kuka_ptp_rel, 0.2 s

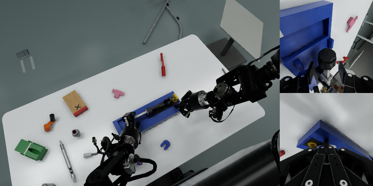R joints 84 -31 -38 101 104 -2 17, 352 -140 36, 36 37 -86, -71 71 0, 0. L joints -32 27 -19 -100 4 31 2, 380 64 60, 62 -49 -61, 71 4 70, 53. Camera 136 167 847, 40 -20 -89, -45 -89 0

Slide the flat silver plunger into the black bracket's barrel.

L: PTP_REL {A1 -0.12, A2 1.60, A3 0.04, A4 -0.27, A5 -0.03, A6 -1.40, A7 0.72}
L: GRIP(54.4)
